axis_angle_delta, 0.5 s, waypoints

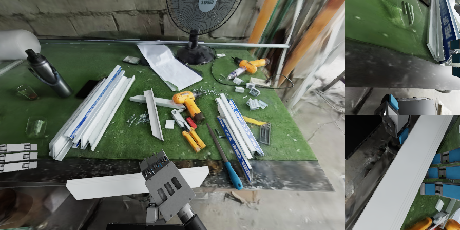R 377 -118 27, 19 5 -98, -98 -7 -20, 50, tips -102 -55 142, -117 -137 144, -81 -139 137, -43 -137 125. L 394 481 42, 30 0 -95, 65 -73 21, 145, tips -104 35 147, -157 205 127, -127 221 126, -95 235 127. Camera 290 -193 582, 59 3 -81, 2 -100 -2

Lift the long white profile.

right position: 0.1 0.1 0.6; rotation: 0.57 -0.55 0.60 0.9; gripper: 3.5; thumb: 0.0 0.0 0.0; index: -0.1 -0.1 0.0; middle: 0.0 0.0 0.0
left position: -0.2 -0.1 1.3; rotation: -0.27 -0.01 -0.96 3.7; gripper: 10.3; thumb: 0.2 1.4 -0.4; index: 2.6 -3.9 1.6; middle: 2.3 -3.7 1.5; ring: 2.5 -4.4 1.3
